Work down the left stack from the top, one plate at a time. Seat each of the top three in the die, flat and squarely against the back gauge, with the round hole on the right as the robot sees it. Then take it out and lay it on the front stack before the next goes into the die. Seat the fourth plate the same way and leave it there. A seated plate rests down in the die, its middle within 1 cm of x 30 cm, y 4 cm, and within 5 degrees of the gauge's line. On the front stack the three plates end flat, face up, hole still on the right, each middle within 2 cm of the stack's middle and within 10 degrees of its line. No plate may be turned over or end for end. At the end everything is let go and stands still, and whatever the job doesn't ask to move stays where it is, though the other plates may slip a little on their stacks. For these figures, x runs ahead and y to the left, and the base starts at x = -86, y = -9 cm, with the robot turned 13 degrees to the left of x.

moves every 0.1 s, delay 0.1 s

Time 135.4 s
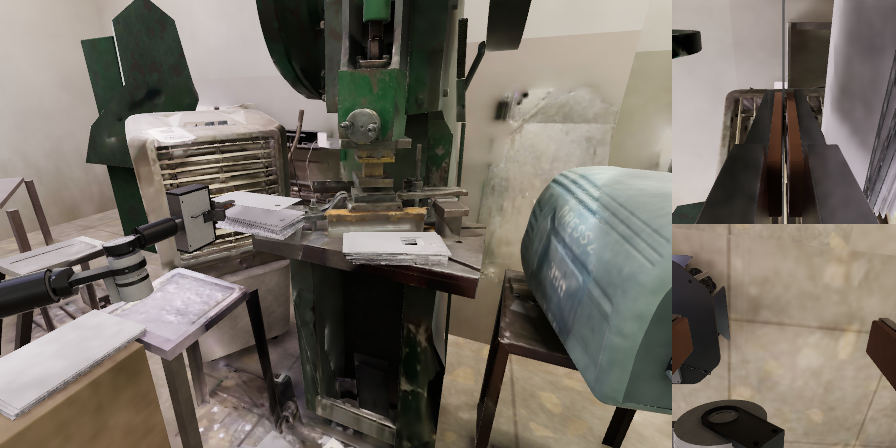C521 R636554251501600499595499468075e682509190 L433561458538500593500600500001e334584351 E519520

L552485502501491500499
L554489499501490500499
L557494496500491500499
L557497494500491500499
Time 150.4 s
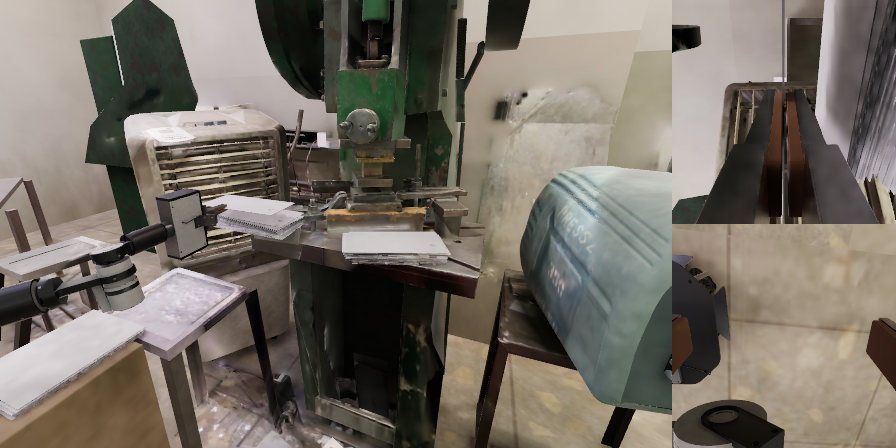C521 R636554251501600499595499468075e682509190 L425564453540500592500600500001e326588344 E519520

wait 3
L507496500500498500499
L515492499500497500499
L532485497500496500499
L544480496500493500499
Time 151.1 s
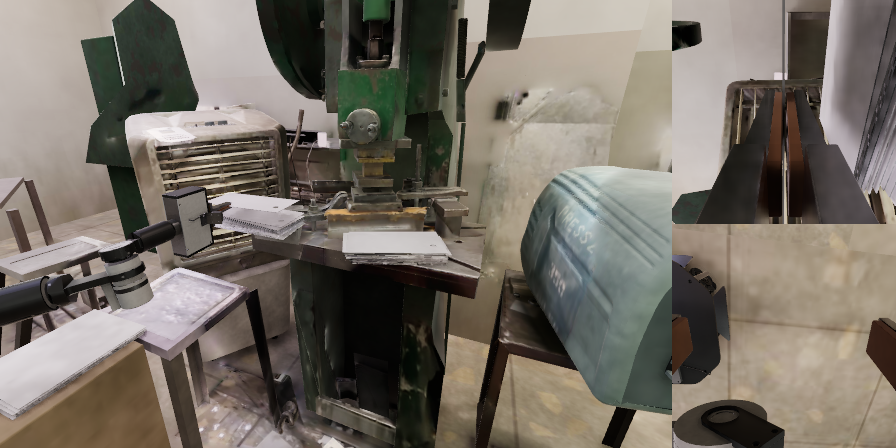C521 R636554251501600499595499468075e682509190 L432561453534500594500600500001e335587351 E519520

L553481496500492499499
L557485497500492499499
L558492497500492500499
L558498498501492500499
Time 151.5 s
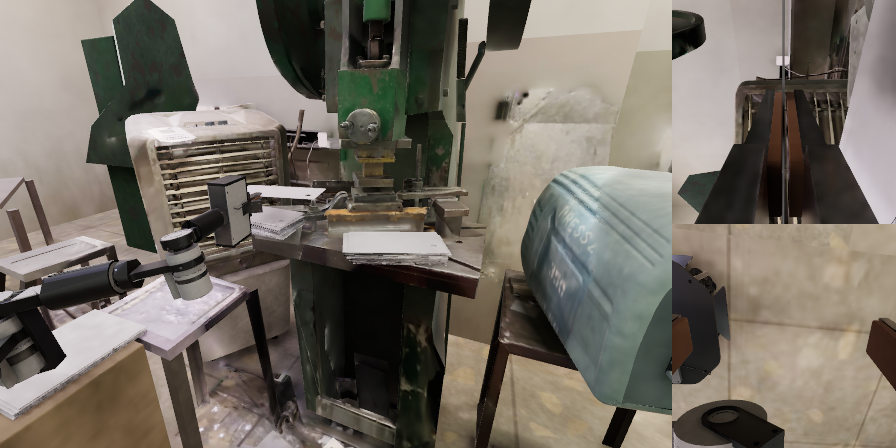C521 R636554251501600499595499468075e682509190 L452556452522500597500600500001e357585366 E519520

L558500499501492500499
L557502499500492500499
L558502499500492499499
L557503499500492499499
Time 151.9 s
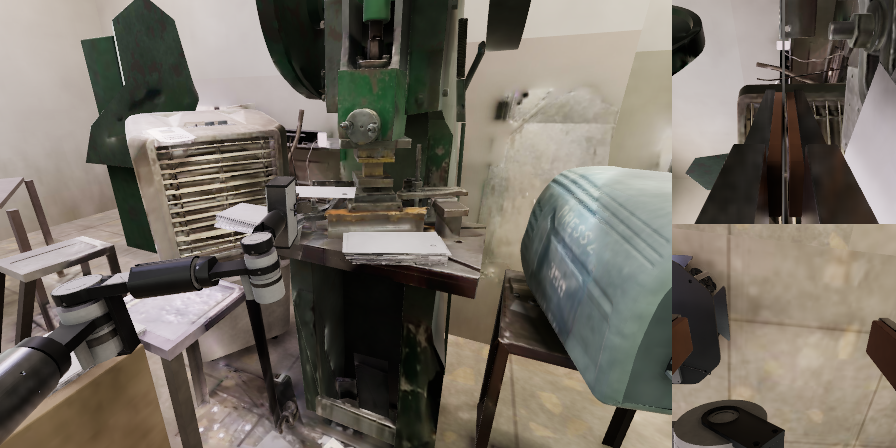C521 R636554251501600499595499468075e682509190 L479557452507500600500600500001e394581374 E519520

L556503505500493500499
L556503511500494500499
L544502517500496500499
L532502522
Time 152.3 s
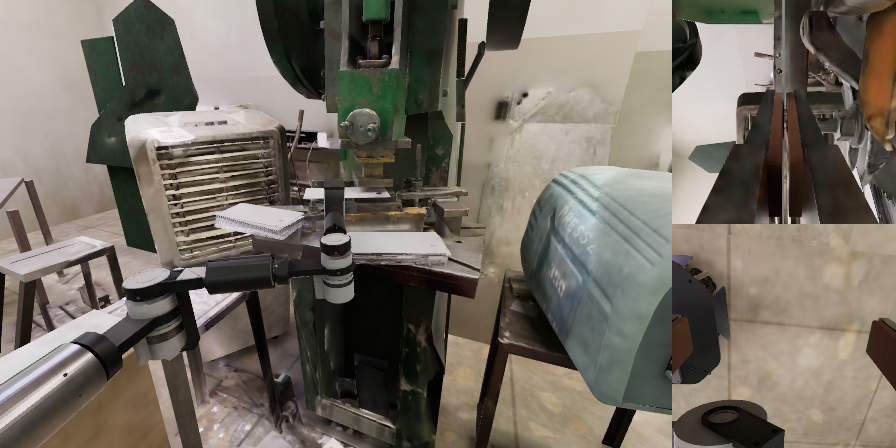C521 R636554251501600499595499467075e682509190 L500558456498500600500600500001e419578372 E519520

L516502520
L504501517
L500500509
hold
